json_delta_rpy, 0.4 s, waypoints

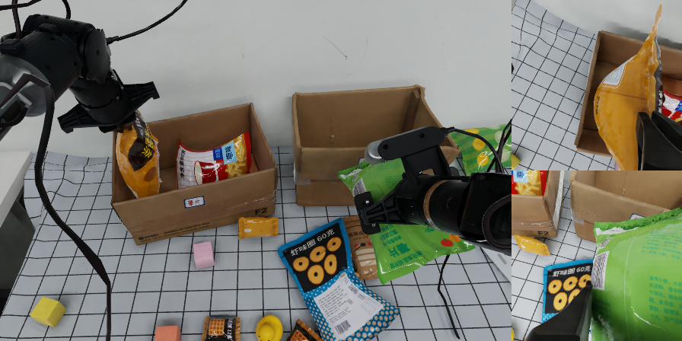R 346 -144 225, 68 6 -73, 22 -97 12, 93. L 486 274 268, 49 8 -87, 39 -91 13, 5. Camera 10 50 649, 68 1 -73, -2 -100 -3

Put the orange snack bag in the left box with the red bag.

{"right": {"position": {"x": 0.0, "y": 0.0, "z": 0.3}, "rotation": {"roll": 0.1, "pitch": -0.1, "yaw": 0.0}, "grip": 0.91}, "left": {"position": {"x": 1.4, "y": -1.0, "z": -13.8}, "rotation": {"roll": -2.0, "pitch": 1.8, "yaw": -0.6}, "grip": 0.00}}
